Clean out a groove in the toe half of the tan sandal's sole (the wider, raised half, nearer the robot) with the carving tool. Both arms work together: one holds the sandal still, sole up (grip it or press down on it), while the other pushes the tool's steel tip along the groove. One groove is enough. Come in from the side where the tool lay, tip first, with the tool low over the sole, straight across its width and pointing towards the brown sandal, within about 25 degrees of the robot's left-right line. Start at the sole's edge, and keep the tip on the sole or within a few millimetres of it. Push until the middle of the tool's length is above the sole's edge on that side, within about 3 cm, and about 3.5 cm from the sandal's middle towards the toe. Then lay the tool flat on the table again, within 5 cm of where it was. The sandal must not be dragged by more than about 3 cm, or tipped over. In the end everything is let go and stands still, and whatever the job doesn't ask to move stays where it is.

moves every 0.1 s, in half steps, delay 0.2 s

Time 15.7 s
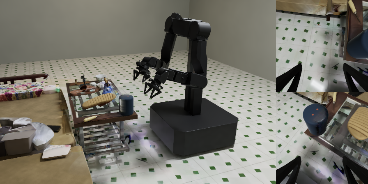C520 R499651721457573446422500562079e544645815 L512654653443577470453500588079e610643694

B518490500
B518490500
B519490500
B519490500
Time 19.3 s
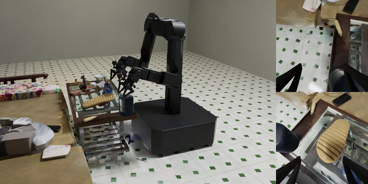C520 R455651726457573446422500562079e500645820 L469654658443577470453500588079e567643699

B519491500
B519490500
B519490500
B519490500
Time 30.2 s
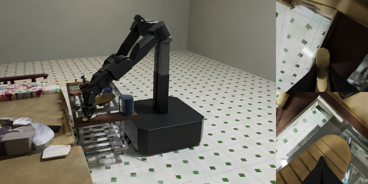C520 R414685709477584452411501545000e447627805 L415694655494600495431500573020e483614689

R499506504 L534464517498482512490
R499506502 L521438518496472522490
R499506504 L515426523496468528490
R499506504 L519428524495468530490
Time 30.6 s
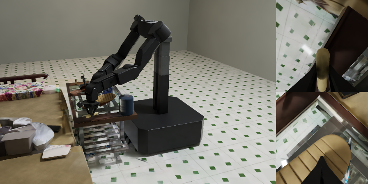C520 R414685709477585452411501545000e447627805 L421687655492599493423499564020e494628694

R499506502 L530448524497470526490
R499506502 L536462524498470523490
R499506504 L538476524499468521490
R499506504 L540486525501468522490
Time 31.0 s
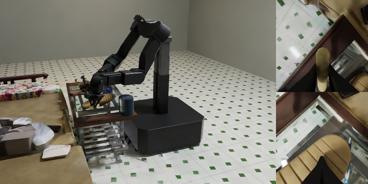C520 R414685709477585452411501545000e447627805 L426675659478597488412486545020e503639703

R499506504 L543498528501468520490
R499506504 L546502525500468519490
R499506502 L545506527500468519490
R499506504 L545508527501466520490e538532559
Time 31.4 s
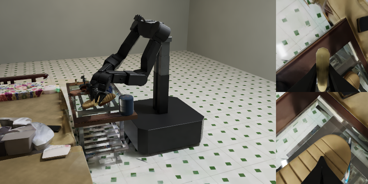C520 R414685709477585452411501545000e447627805 L432673663469594483407473524020e508645713

R499506504 L547512530501466520490e541530557
R499506504 L548514526500468519490
R499506502 L545514533503468520490
R499508502 L545516535504468518490
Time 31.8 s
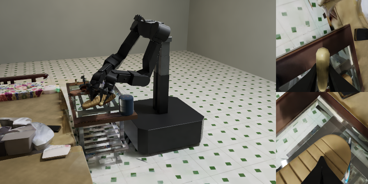C520 R414685709477585452411501545000e447627805 L439674667462589474408461503020e513650724

R499506502 L534512523502480511490e532514535
R499506504 L519510524502492505490e530512506
R499506504 L512506515
R499506504 L509504516
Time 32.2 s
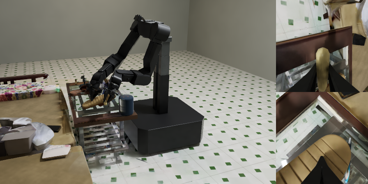C520 R414685709477585452411501545000e447627805 L442676674458586472412454488020e515652733

R499506504 L510508520
R499506502 L510510519e525508490
R499506504 L508516518e527508484
R499506504 L514516503
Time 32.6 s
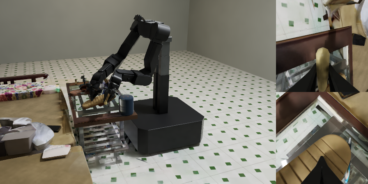C520 R414685709477585452411501545000e447627805 L441676676457586471413452487020e517652733

R499506502 L520520490
R499506502 L520526497
R499506502 L520526499e524506487
R499506502 L521526501e524506485
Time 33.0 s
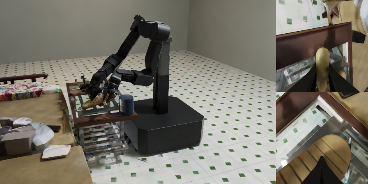C520 R414685709477585452411501545000e447627805 L440676677456585470413452490020e519653731

R499506502 L524520494498500493490
R499506502 L519516494
R499506504 L515514499
R499506504 L515514499
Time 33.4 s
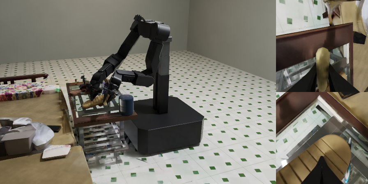C520 R414685709477585452411501545000e447627805 L441678677457585470413452489020e520653730

R499506502 L513512498
R499506502 L509510499
R499506504 L506506500
R499506504 L504506499
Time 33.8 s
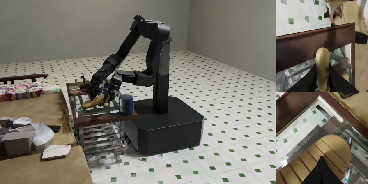C520 R414685709477585452410501545000e447627804 L442679677458586470413453489020e521653730

R499506504 L504506499
R499506504 L504506501
R499506502 L504504501
R499506502 L502504501
R497506501 L502504501
R497506501 L502504501
R497506503
R497504501
R497504501
R497504501 L503494499
R497504501 L504486499
R497504501 L503486497
R497504501 L497486497
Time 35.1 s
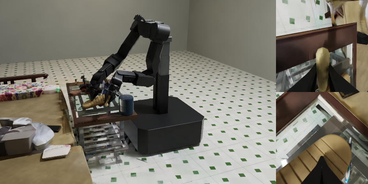C520 R414686709477585452410501544000e447627804 L444680677459587472412454488020e521653730

R499504502 L493488495
R499506502 L492490497
R499506502 L493490495
R499506502 L494490498
R499506502 L495490496
R499506502 L492492497
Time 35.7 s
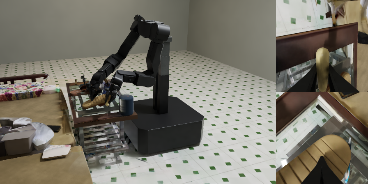C520 R414685709477585452410501544000e447627804 L444679677459586471412454488020e522653729

R499506502 L494494500
R499506502 L494496500
R499506502 L496496501
R499506502
R499506502
R499506502
R499506502
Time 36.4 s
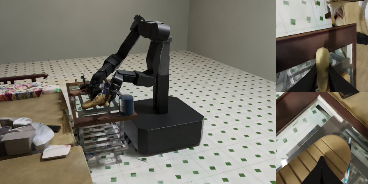C520 R414685709477585452410501544000e447627804 L444678677459586470412454488020e522653729

R499506502 L495500507
R499506502 L493498512
R499506502 L490496522
R499506502 L487496536
R499506502 L483498547e499502508
R499506502 L485502548e502502507
R499506502 L486504546
